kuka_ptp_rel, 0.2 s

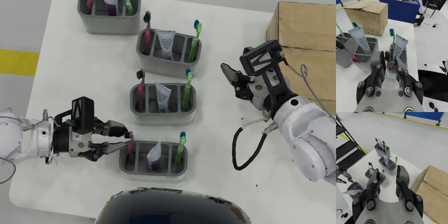R joints 43 -53 -65 -112 27 7 -27, 520 -96 327, 72 60 -35, 62 -79 -7, 42. L joints 40 -35 -9 -82 53 -41 33, 379 119 177, 14 -97 -20, -98 -17 12, 24. Camera 143 -5 1283, 27 3 -96, 11 -99 0

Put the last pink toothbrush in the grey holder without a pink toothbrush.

R: GRIP(41.4)
L: PTP_REL {A1 -0.15, A2 0.69, A3 -0.03, A4 -0.41, A5 -0.06, A6 -0.30, A7 0.13}
L: GRIP(24.2)
